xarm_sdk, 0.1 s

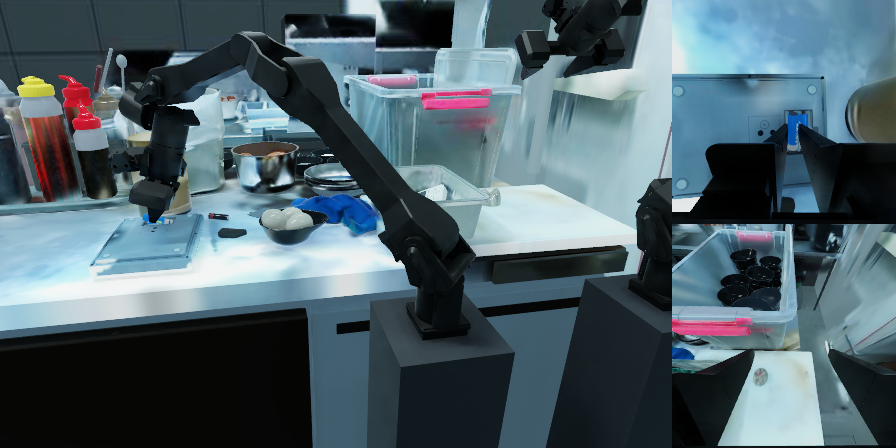R 354 -173 281, 76 -1 -65, 0 -100 2, 86. L 348 577 48, 9 32 -94, 100 -3 9, 9. Camera -449 378 335, 91 -16 -38, -17 -98 -1
right.set_servo_cartesian([353.9, -172.9, 280.7, 178.4, -49.7, 1.2])
right.set_gripper_position(850)
left.set_servo_cartesian([348.3, 576.8, 48.3, 174.6, -18.9, 90.3])
left.set_gripper_position(93)

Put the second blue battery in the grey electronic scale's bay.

right.set_servo_cartesian([354.0, -173.0, 280.9, 178.3, -49.8, 1.2])
left.set_servo_cartesian([348.8, 573.9, 44.4, 174.6, -18.9, 90.2])
left.set_gripper_position(32)
